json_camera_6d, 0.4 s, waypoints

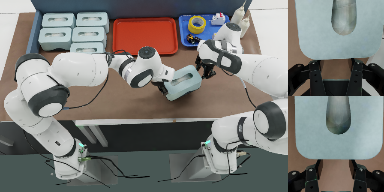R 303 -118 1234, -21 51 83, -42 -82 39, 52. L 98 -32 1215, 25 42 87, 42 76 -49, 51. Camera 1175, 0 -43 -90
{"right": {"position": [0.303, -0.118, 1.234], "rotation": [-0.881, 0.267, -0.390, -0.421, -0.818, 0.393], "gripper": 0.052}, "left": {"position": [0.098, -0.032, 1.215], "rotation": [0.873, -0.488, -0.014, 0.419, 0.763, -0.492], "gripper": 0.051}}

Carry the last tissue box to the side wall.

{"right": {"position": [0.225, -0.101, 1.231], "rotation": [-0.876, 0.215, -0.432, -0.402, -0.821, 0.405], "gripper": 0.052}, "left": {"position": [0.075, -0.060, 1.197], "rotation": [0.862, -0.488, -0.141, 0.375, 0.799, -0.470], "gripper": 0.052}}
